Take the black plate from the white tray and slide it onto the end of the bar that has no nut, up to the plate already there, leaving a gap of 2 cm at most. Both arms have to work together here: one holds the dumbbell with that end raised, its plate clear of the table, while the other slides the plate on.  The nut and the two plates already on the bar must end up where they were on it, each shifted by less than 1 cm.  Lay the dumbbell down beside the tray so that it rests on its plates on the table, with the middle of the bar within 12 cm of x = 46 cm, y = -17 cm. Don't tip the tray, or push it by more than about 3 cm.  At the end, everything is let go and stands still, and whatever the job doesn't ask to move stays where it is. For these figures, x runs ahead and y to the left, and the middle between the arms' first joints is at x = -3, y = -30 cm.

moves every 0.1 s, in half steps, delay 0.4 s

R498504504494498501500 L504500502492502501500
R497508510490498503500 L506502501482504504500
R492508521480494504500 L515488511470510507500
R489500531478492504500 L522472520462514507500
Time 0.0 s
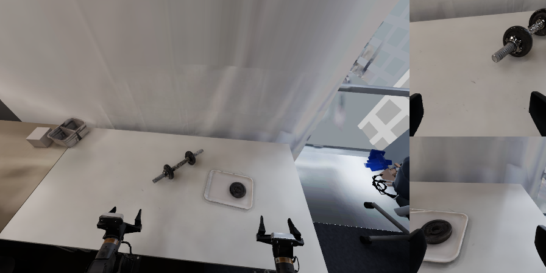C547 R575687310512516598599494489100 L422697321501538592599510495100

R486492541476492504500 L532454539460520507500
R484492550476492504500 L537444553459522508500
R481496558476490502500 L543442577461526509500
R480500566476490502500 L550444594460528507500
R476508574478490502500 L556454610464530507500
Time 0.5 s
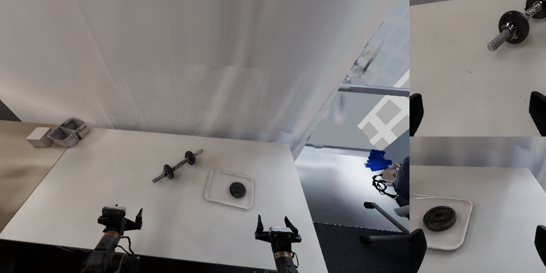C547 R574691313508530595600495493100 L424695323503554584599512489100

R475512578478490502500 L558464617466530507500
R471520581480490502500 L561480621470530507500
R469526581480490502500 L563492623472528504500
R469534579482492502500 L565510621474528502500
R469538577484492501500 L567516621476528502500
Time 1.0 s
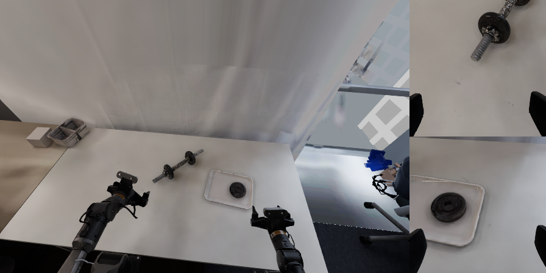C547 R570694325501550587600496501100 L432683341512575565594513468100

R468544573486492501500 L568530617480530502500
R468548569486492501500 L572540612480530502500
R466552565486492501500 L573554606482530500500
R465554561488492501500 L573562602484528499500
R465560557488492501500 L574574594484530499500
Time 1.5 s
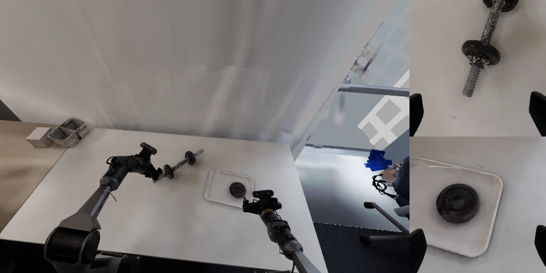C547 R564703339495565576600497509100 L443684368519587546585509449100

R465562555490492501500 L576582588486530499500
R470552545492492501500 L566572565488526499500
R475540536496494498500 L554562545490520497500
R484520523 L536532521494512497500
R491506515 L523510506498508498500
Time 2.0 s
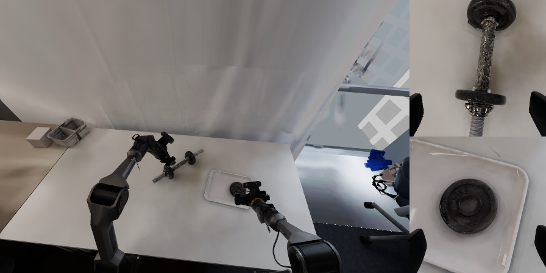C547 R557717350491574567599500513100 L456697391525592531574503432100

R497496512 L514498499
R497494510 L514494497
R497494510 L512496497
R497496510 L512496497
R499496508 L510496497
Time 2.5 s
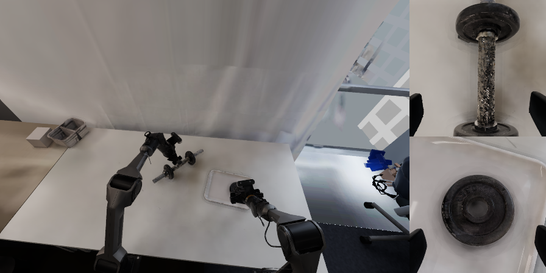C547 R554724354490577563599500515100 L463708399527593523567499426100

R498498504 L506498497
hold
hold
hold
hold
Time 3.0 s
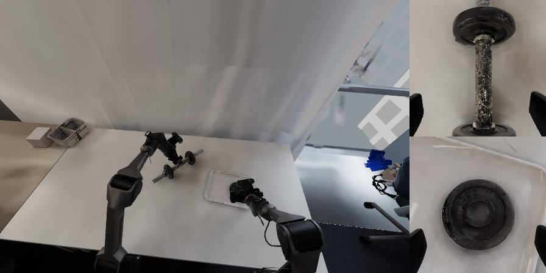C547 R554724356490576564599500516100 L464707399528593523566499425100

R499510506 L511514507498500500490
R497520510 L523528512498500500490
R496530520 L536552517498500500481
R496534526 L540566519498500500485
R496528522 L532556521500498502492
R496522522 L524550522502498502485
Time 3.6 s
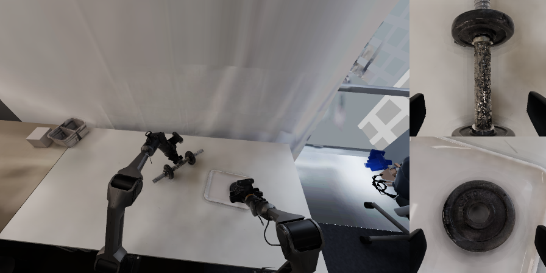C547 R553724356490576564599500516100 L465708399529593523565499424093

R496520522 L518542523502498502486
R496516520 L514538523502498502493
R498514518 L510534519
R497512514 L505528516
R499508510 L503522514504498502485
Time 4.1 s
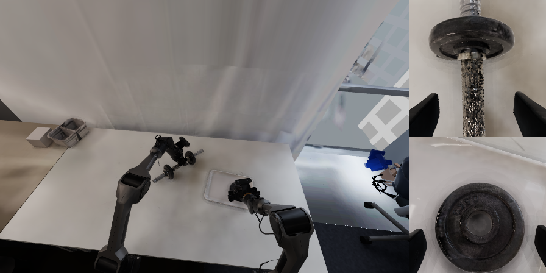C547 R552731361490576564599500516100 L473719401529594520564497423067

R499506508 L501518514504498502485
R499506508 L501518514504498502492
R499506508 L501518512
R499506508 L503518512
R501506506 L501514512
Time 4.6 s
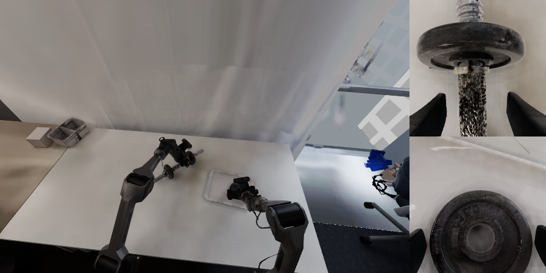C547 R552734364490576564599500516100 L475726403529594519564496423053

R500504504 L499508510502498502487
L497504508502496502487
L497502508502496502494
L497502506
L497500506
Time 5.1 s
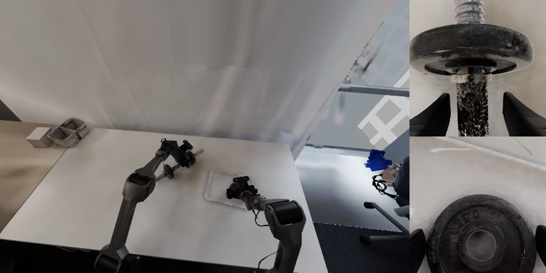C547 R552735366490576564599500516100 L476729404529594519563497423046

L496500504
R500498500498498500460 L498500504502500500464
R500498500500498502460 L498500502502500500464
R498500500500498500460 L500500500502500500476
R500500498498500500460 L500502500502500500476
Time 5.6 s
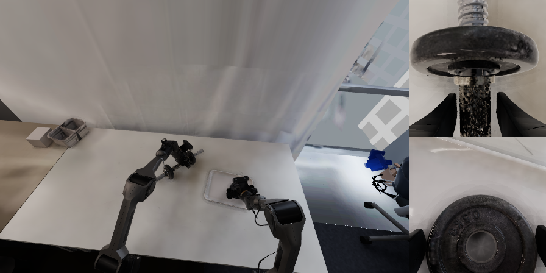C547 R552735366490576564599500516100 L476729405528594520564497423037

R500498500500500500460 L500500500502500500476
L500500500
hold
hold
hold
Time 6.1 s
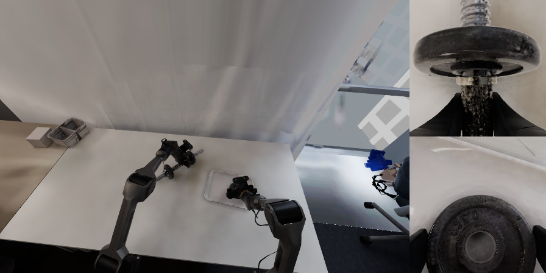C547 R551735366489576564599500517093 L476729405528594521565498424025

R498476502494502501490 L505478506507500489490
R498452504486504501490 L511454509516500481490
R493430517480512506490 L511444507524502472490
R489412535483518512490 L511434507529502467490
R485406554492524519490 L509436513524500474490
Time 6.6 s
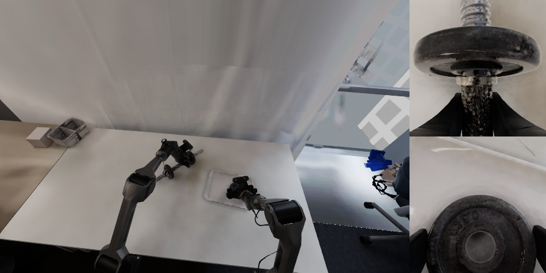C547 R551735366489576564599500517093 L476729405528594521565498424025

R479412560494526527490 L508436519519496482490
R479424558495528531490 L508436523513494487490
R477434556495528535490 L508436523513496489490
R481446558493528537490 L508436521511496491490
R483450562493528537490 L508436521511496491490
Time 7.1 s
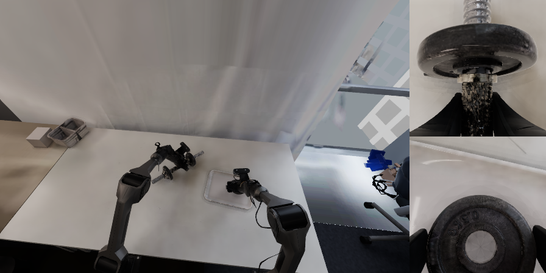C547 R550727368491587549600507505093 L476729403539588528562497422025

R481452564493526539490 L508440521511496491490
R478450566493526539490 L508444519511496491490
R476452566495524541490 L508446519511496493490
R473452565496522543490 L508450517510498495490
R473454565496522545490 L507454515510500497490
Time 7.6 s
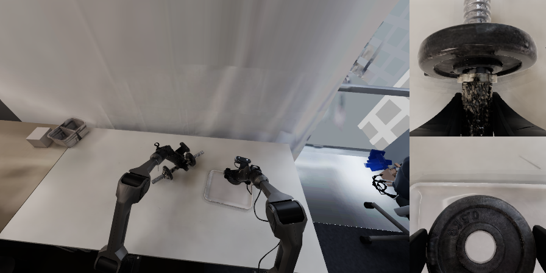C547 R545720377481589541595528485093 L476729403540587528562496422024

R472456565496520545490 L507456515510500497490
R469458563496518545490 L513460507510508497490
R467458559496518545490 L516462499510516497490
R465458555496518547490 L521466486510528497490
R464458551496516547490 L526468476510538497490
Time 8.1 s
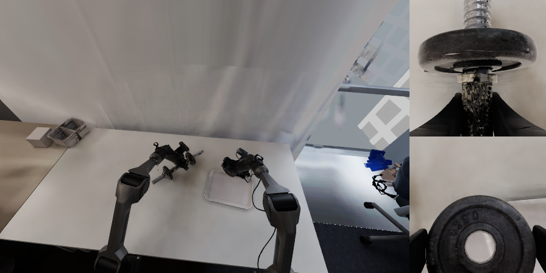C547 R539717387463586537581549467093 L476728403541587528564494423024

R462458545496516547490 L527468470508544497490
R465458539498516544490 L525470468508544497490
R473456530501512534490 L518474476506532497490
R476456526501510530490 L514478479506528497490
R480454522500510528490 L510482481504526498490
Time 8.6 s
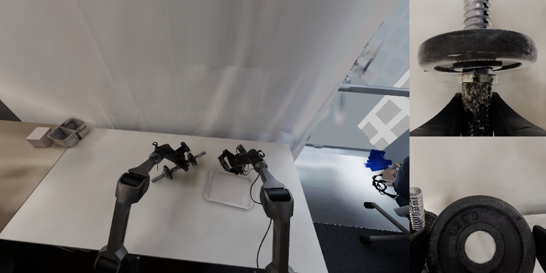C547 R533718396445576534560565453093 L479727400546586523553494416024

R482454520500510528490 L510484481504526498490
R481454518500510526490 L510486479502524498490
R487454517504508520490 L509490485502518498490
R487452515504506518490 L509492483502518498490
R485452513502506520490 L508496481500520498490
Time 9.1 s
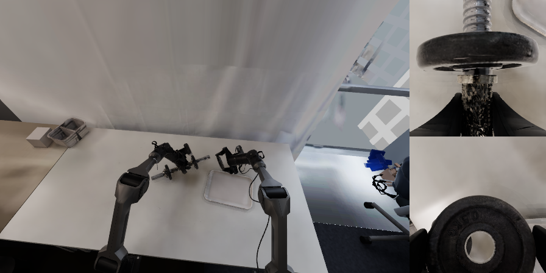C547 R527719400435567535543571444093 L482725396551585515535495407025

R485454511502506520490 L508498479500520498490
R489454511503506516490 L507502483498516496490
R493454511507504511490 L505504488498510496490
R495456508507502509490 L505506490496506496490
R495456508507502507490 L505508492496506498490
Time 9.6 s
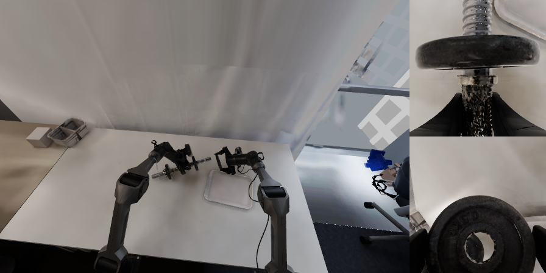C547 R525719401431563535534572439093 L482723393552585511525497403025

R495456508507502507490 L505510490496506498490
R497458508507500507490 L505510490496506496490
R499464506506500505490 L505510490496504498490
R500474504 L505510492
R500486502 L503512494
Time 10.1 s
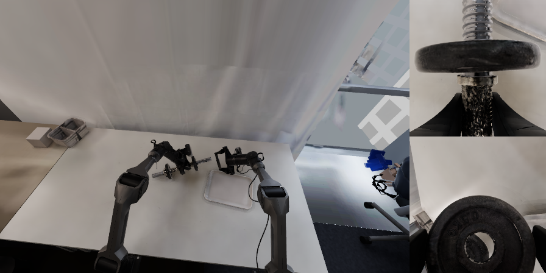C547 R524718401429561536530572438093 L483722393553584510522497402025

R500496502 L503510494
L502510496
L502510496
R502504500 L500508498
R502504500 L500508498
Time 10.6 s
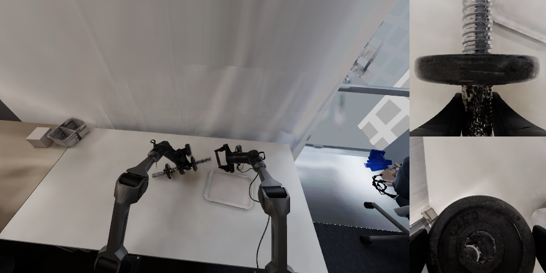C547 R524713402428557538528575440093 L483721392554584509520497402025

R502504500 L500508498
R500504500 L500508498
R500504498 L500508498
R500504498 L500506498
R486490495 L500506498
R471476492 L500506498
R467478493 L500506498
R469484493 L500506498
R471492494 L500504498
R478500498 L500504498
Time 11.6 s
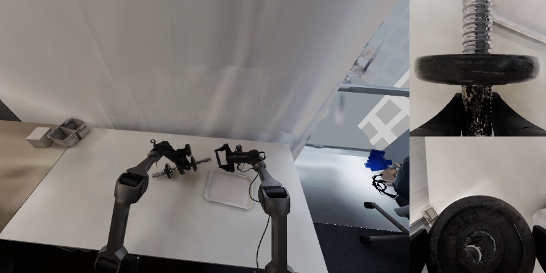C547 R524713402427557538528575440093 L483721392554584508520497402025

R486500499 L500504498
R494500501 L500504498
L500504498
hold
hold
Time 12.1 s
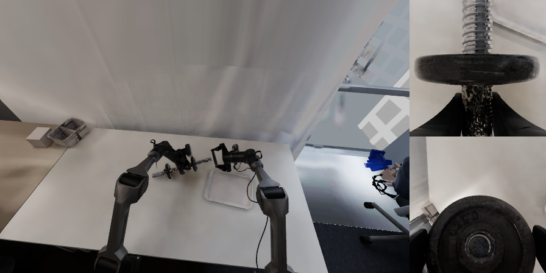C547 R518710401427557537528575441093 L483721392554584508520497402025

hold
hold
hold
hold
hold
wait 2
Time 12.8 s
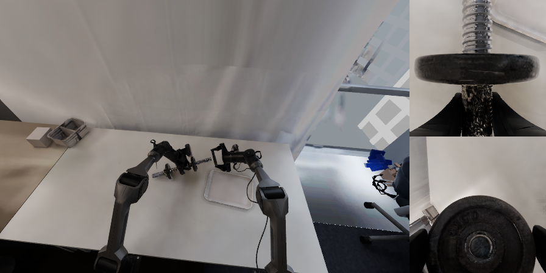C547 R518711401427557538527575440093 L483722392554584509520497402025

R494502499
R490504501
R486504499
R484506497
R480508498
R480508498
R480504498
R480504498
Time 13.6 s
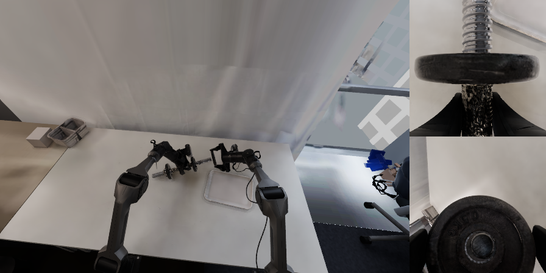C547 R517711401428558538528575440093 L483722392554584509521497402025

R480504498
R480502498
R484500499
R490500501
R494500503
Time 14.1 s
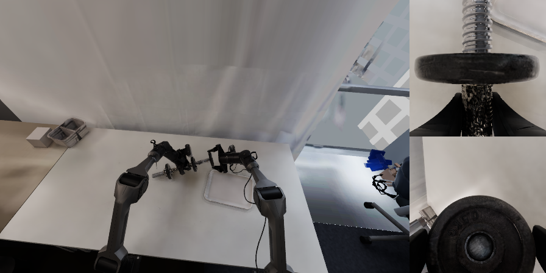C547 R513712400428558538529575440093 L483722392554584508520497402025

hold
hold
hold
hold
hold
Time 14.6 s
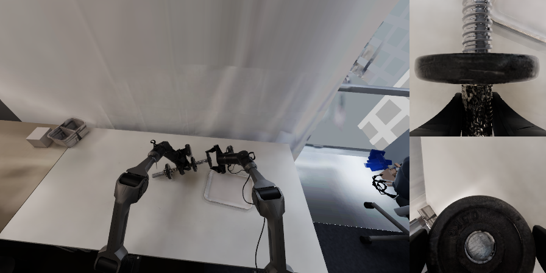C547 R511713400428558538529575440093 L483722392554584508520497402025

hold
hold
hold
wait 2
R474504496
R449510490
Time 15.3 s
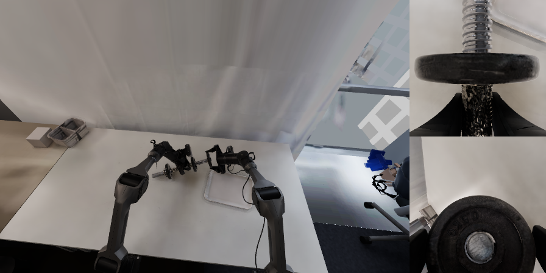C547 R511713400428558538528575440093 L483722392554584508520497402025

R431514486
R430516484
R441512487
R455510490
R473506494
R480506496
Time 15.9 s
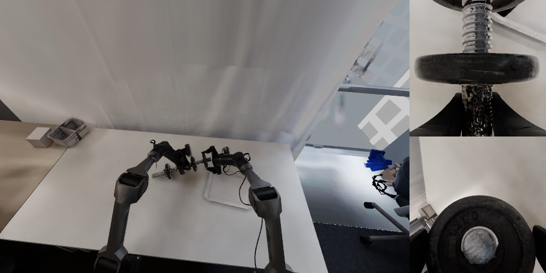C547 R504714399428558539528575440093 L483722392554584509521497402025

R482504496
R482504498
R482506496
R482504496
R484504497
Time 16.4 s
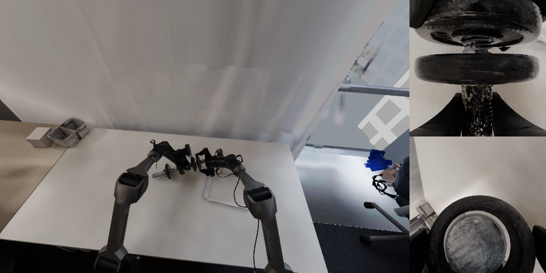C547 R496716397428558538528575440093 L483722392554584509521497402025

R484504497
R486502497
R486502497
R486502495
R486500495
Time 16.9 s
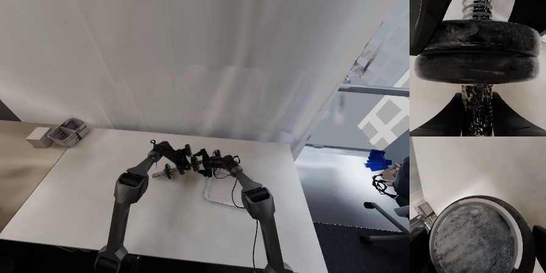C547 R493717396428558539528575440093 L483722392554584508520497402025

R488500495
R488500495
R488500495
R490500495
R492498497
R494498497 L504498500
R496498496 L504498500
R496498496 L506498499
R496498496 L504498500
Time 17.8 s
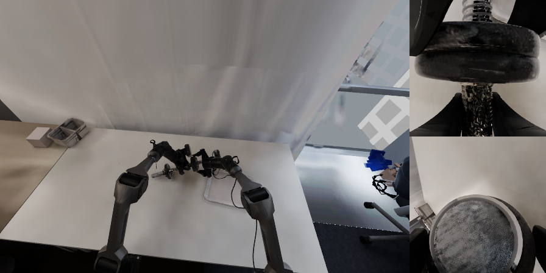C547 R492718397429558539528575440093 L482722392554584509521497402025

R502498498500498500514 L504498500
R508496499500498500508 L504498500
R528488498500498500506 L504498500
R552484501 L504496500
R580476501 L504494500
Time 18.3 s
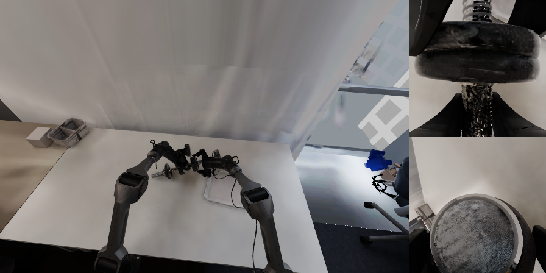C547 R492718397429558539528575440093 L482722392554584509521497402025

R603472503 L504496500
R613474512502508496500 L504496500
R622478516504510496500 L500498504500498502490
R623496503497508494500 L495498510499490506490
R611522488491504493500 L488490521499484506490
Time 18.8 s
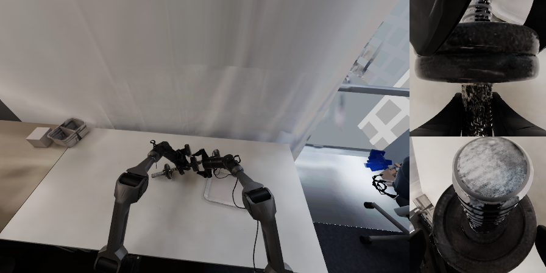C547 R492713393425557534530575440100 L482723393553584509522497402025

R599532483489504493500 L481492532499476508490
R589536484489504491500 L475496540501474512490
R573542488489502491500 L473490540505476510490
R559550491489502491500 L471494537505482512490
R547556492489502491500 L469500535507486513490
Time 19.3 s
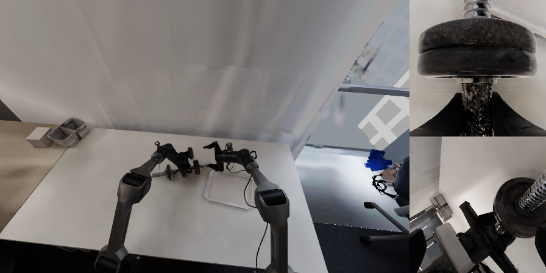C547 R508698395425552540526579444100 L485727390550586505521494402025

R544558494489504491500 L469500535507488511490
R542558494489504491500 L467506531505492514490
R542560494489504491500 L466512529505492516490
R542560494489504491500 L466516527505494516490
R536550497491502493500 L466518525505494514490
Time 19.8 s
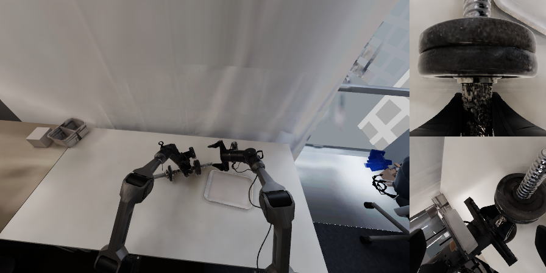C547 R513696394425552540526579445100 L485729391545589506528492404025

R524536500494502497500 L464522525505494516490
R510524499 L464528523504494518490
R502512498 L464532523504496518490
R498504498 L464532521503496516490
L462530521503496514490
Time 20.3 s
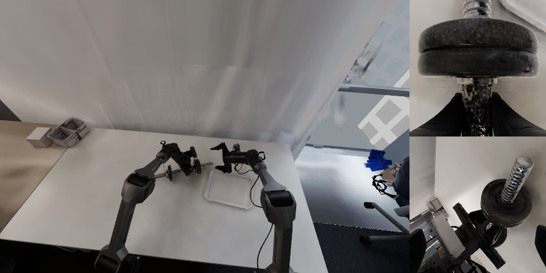C547 R518700393427556539527577442100 L485729392541591506530493405025

L462530519503496512490
L462530519505496512490
L462530519505496512490
L462530519503494512490
L464528519503494512490
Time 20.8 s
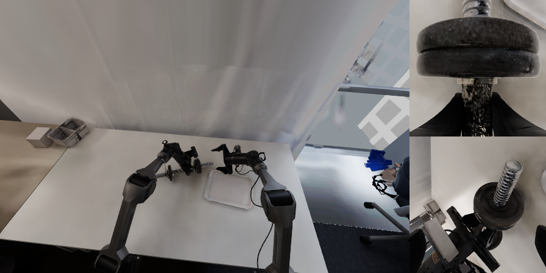C547 R519703393428557539528576441100 L485729393539592506530493405025

L469526517503496510490
L473524512503496508490
L476524506499498506490
L480524498494498505490
L483524491492500503490
L485522491492500503490
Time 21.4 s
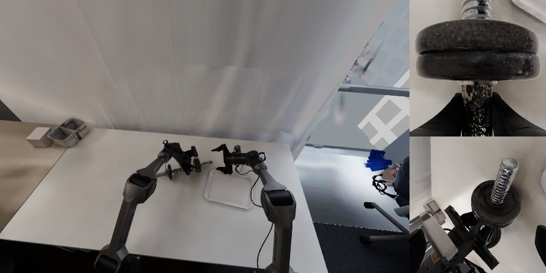C547 R519703393428557539528576441100 L484729395536593509531497405025

L487520491492500503490
L487520491492500503490
L489518491494500503490
L491518491494500503490
L491516491
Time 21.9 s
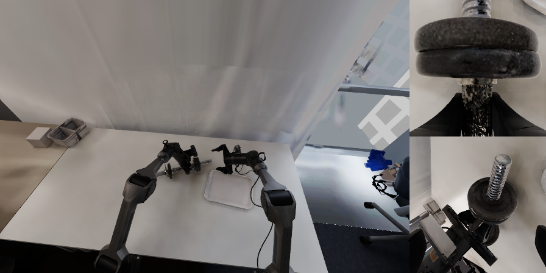C547 R519703393427557539528576441100 L483729396536593511532500405025

L491516491
L493514491
L495514492
L495514492
L495506494496500500526
L498502498496500500526
L494490497498500500536
L509468491500502498519
L513424485504504496508
L504388480503506494500
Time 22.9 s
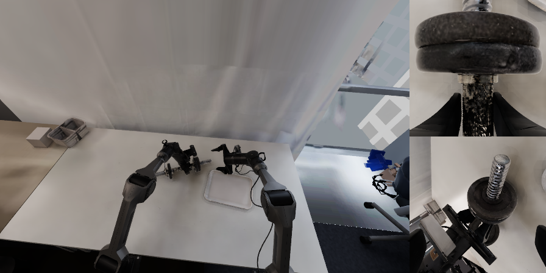C547 R519703393427557539528576441100 L481730397535593511533499405037

L496368478505504494500
L490366479505504494500
L505402484505504494500
L519440488503506494500
L531464491504506496500
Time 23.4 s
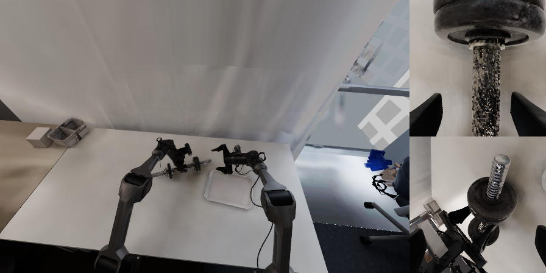C547 R519703393427557539528576441100 L474724396533594509534496406064

L536470495506506495500
L536472495506506495500
L536474497506504495500
L532476497506504495500
L526480496504504496500
